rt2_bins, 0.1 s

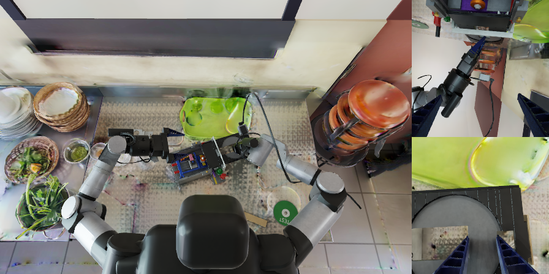R 498 -199 69, 49 16 -86, 31 -95 0, 36. L 439 74 212, 15 -91 -38, 96 22 -15, 102. Camera 44 -2 1171, 41 -2 -91, 0 -100 2

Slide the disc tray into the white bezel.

0 128 129 128 128 128 128 255 128 128 128 128 128 128 1
